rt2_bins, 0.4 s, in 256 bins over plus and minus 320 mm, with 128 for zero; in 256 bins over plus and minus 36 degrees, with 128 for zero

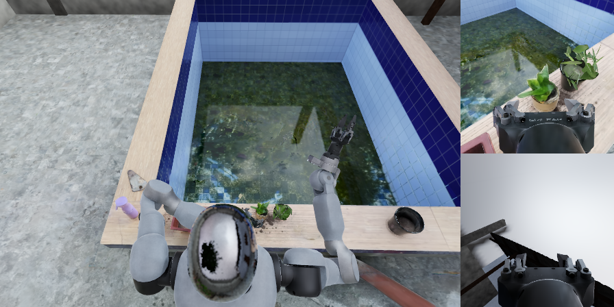R 592 -501 580, 67 -35 65, -73 -16 67, 58. L 342 -138 106, 56 -42 -71, -60 -80 0, 85. Camera -112 -18 1330, 56 1 -83, 2 -100 -1

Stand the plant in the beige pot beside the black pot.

0 128 128 128 128 128 128 109 130 132 144 128 128 128 40
